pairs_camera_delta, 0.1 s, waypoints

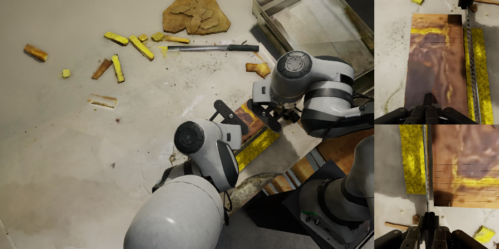R 304 -36 929, 20 27 94, -63 -70 34, 17. L 117 40 914, 33 3 94, 66 71 -25, 0. Camera 943, 0 -31 -95

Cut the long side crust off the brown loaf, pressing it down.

R: position x=-1 y=-6 z=-10 rotation rx=-4.4 ry=-4.8 rz=+3.2 grip=-17 | L: position x=+6 y=-8 z=+6 rotation rx=+1.0 ry=-0.5 rz=+1.1 grip=-1
